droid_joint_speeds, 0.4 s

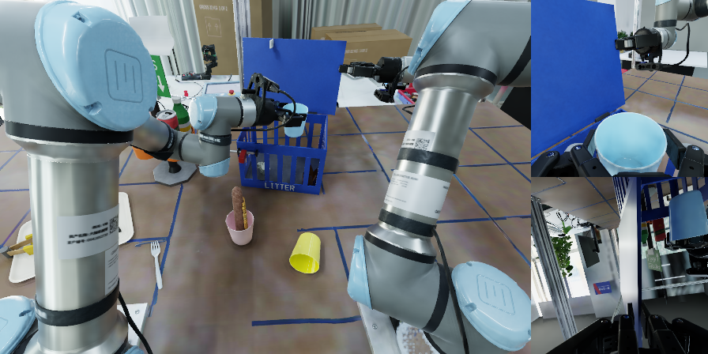R joints 61 -51 62 -8 -21 8, 675 -305 331, 15 99 2, -97 14 20, 13. L joints -111 -121 -109 28 54 13, 558 -151 255, 50 -81 -31, -85 -52 0, 75. Camera -144 -25 651, 73 -3 -68, -6 -100 -2

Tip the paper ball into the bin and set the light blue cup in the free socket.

[0.00, 0.00, 0.00, 0.00, 0.00, 0.00, 0.85, 0.25, 0.32, -0.22, -0.18, -0.23, 0.12, 0.58]
